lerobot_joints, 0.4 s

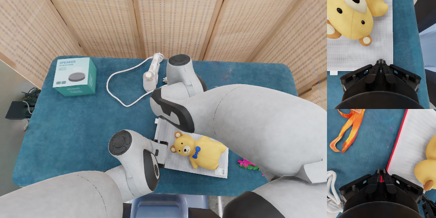R joints 15 33 4 -109 -6 132 57, 550 -67 35, -16 -9 -98, -97 -18 18, 9. L joints -23 12 -13 -154 -59 168 74, 337 24 26, -1 -26 -96, -99 12 -2, 1. Camera 280 -5 754, 36 2 -93, 6 -100 0
{"right_j1.pos": 15.4, "right_j2.pos": 33.5, "right_j3.pos": 4.2, "right_j4.pos": -109.5, "right_j5.pos": -5.7, "right_j6.pos": 132.3, "right_j7.pos": 57.0, "right_grip.pos": 11, "left_j1.pos": -23.0, "left_j2.pos": 12.5, "left_j3.pos": -13.0, "left_j4.pos": -153.6, "left_j5.pos": -59.1, "left_j6.pos": 168.5, "left_j7.pos": 74.1, "left_grip.pos": 1}

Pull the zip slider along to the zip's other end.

{"right_j1.pos": 15.9, "right_j2.pos": 35.7, "right_j3.pos": 4.3, "right_j4.pos": -106.9, "right_j5.pos": -4.9, "right_j6.pos": 130.3, "right_j7.pos": 57.5, "right_grip.pos": 0, "left_j1.pos": -24.1, "left_j2.pos": 14.9, "left_j3.pos": -11.8, "left_j4.pos": -152.4, "left_j5.pos": -56.1, "left_j6.pos": 168.6, "left_j7.pos": 71.1, "left_grip.pos": 0}
